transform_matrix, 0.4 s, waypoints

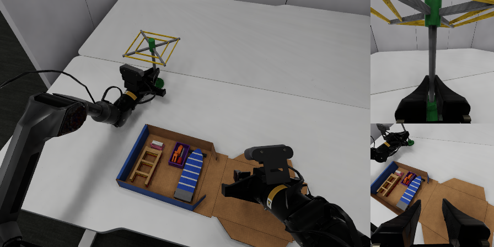R 285 -130 151, 60 38 -70, 39 -91 -15, 41. L 638 212 63, 97 -25 0, -25 -97 0, 10. Camera 5 -61 689, 57 15 -81, 25 -97 0
right matrix: 0.695 0.392 0.603 0.285 0.184 -0.907 0.379 -0.130 0.695 -0.152 -0.702 0.151; gripper: 0.041
left matrix: 0.000 -0.252 0.968 0.638 -0.004 -0.968 -0.252 0.212 1.000 -0.004 -0.001 0.063; gripper: 0.010

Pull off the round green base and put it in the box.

right matrix: 0.683 0.408 0.606 0.260 -0.003 -0.828 0.560 -0.105 0.730 -0.385 -0.565 0.163
left matrix: -0.010 -0.254 0.967 0.628 -0.002 -0.967 -0.254 0.207 1.000 -0.004 0.009 0.118; gripper: 0.000
